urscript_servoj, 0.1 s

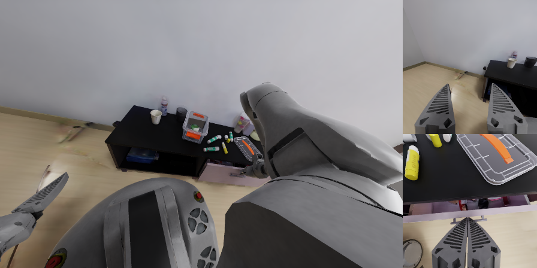R joints 43 -26 134 -127 -156 45 59, 174 -610 236, 32 -20 -93, -52 -86 1, 0. L joints 128 -3 -7 -163 -4 17 -5, 327 259 434, 92 1 -39, 1 -100 0, 119. Base. Head -31 47. Camera 44 -7 873, 56 -50 -66, -43 -86 28
servoj([0.7558, -0.4470, 2.3345, -2.2156, -2.7202, 0.7807, 1.0331]) # right
rq_move(255) # right
servoj([2.2426, -0.0561, -0.1275, -2.8424, -0.0767, 0.2993, -0.0875]) # left
rq_move(3) # left
set_base([0.000, 0.000, 0.0000])
set_head([-0.5494, 0.8290])

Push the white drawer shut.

servoj([0.7546, -0.4399, 2.3250, -2.1807, -2.7304, 0.7647, 1.0344]) # right
set_base([0.000, 0.000, 0.0004])
set_head([-0.5474, 0.8264])
